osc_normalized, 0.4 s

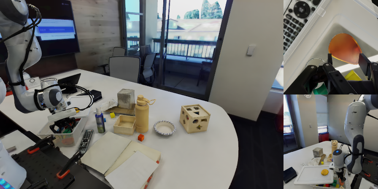R 337 197 49, -5 -19 -98, -92 39 -3, 51. Camera -8 -532 643, 78 45 -44, 49 -87 -1

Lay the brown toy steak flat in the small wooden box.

[0.001, 0.003, 0.001, -0.002, 0.001, -0.006, -0.81]
